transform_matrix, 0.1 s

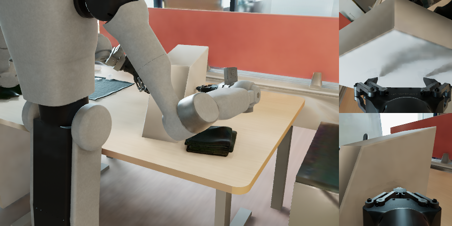R 494 -219 148, 53 83 -20, 83 -55 -9, 0. L 475 -63 144, 50 -67 -54, -79 -11 -60, 102. Camera -725 -808 594, 80 47 -38, 50 -86 -1
right matrix: 0.183 0.831 0.526 0.494 0.123 -0.550 0.826 -0.219 0.975 -0.086 -0.202 0.148; gripper: 0.000
left matrix: -0.346 -0.792 0.503 0.475 -0.733 -0.107 -0.672 -0.063 0.586 -0.601 -0.544 0.144; gripper: 0.102

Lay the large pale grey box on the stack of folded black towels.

right matrix: 0.179 0.850 0.496 0.486 0.114 -0.519 0.847 -0.200 0.977 -0.095 -0.189 0.151
left matrix: -0.368 -0.791 0.489 0.470 -0.709 -0.102 -0.697 -0.079 0.601 -0.603 -0.524 0.154
